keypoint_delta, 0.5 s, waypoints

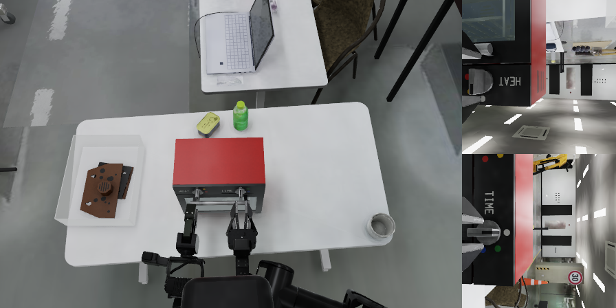R 7 1073 364, 0 0 100, 100 0 0, 22. L -140 1077 354, 8 0 100, 0 -100 0, 41. Camera 1329, -2 89 45, 100 2 0

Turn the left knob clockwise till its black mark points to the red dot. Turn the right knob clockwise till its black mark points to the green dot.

R499500500505500500496499500 L525494504480497501481506500
